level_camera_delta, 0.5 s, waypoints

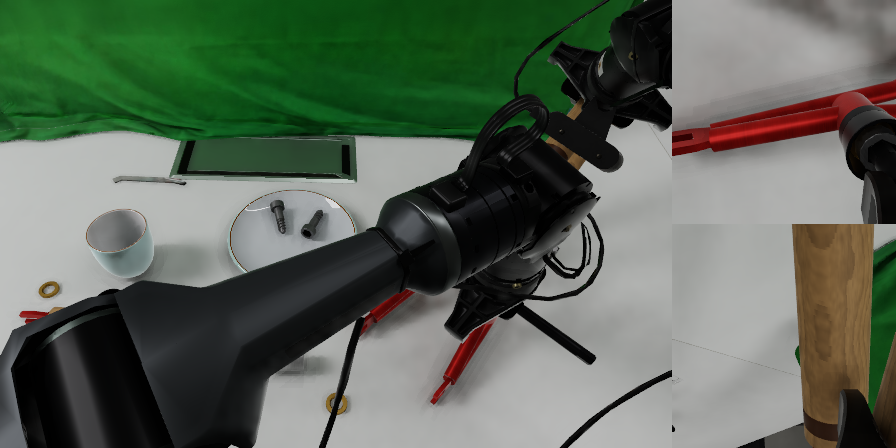R 331 337 510, 28 73 62, -77 -21 61, 33. L 180 412 275, 26 93 27, 66 -37 66, 10. Camera 536, 3 75 67, 100 -3 0

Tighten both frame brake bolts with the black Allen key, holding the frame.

R500500500501500500495 L494505498526589527490
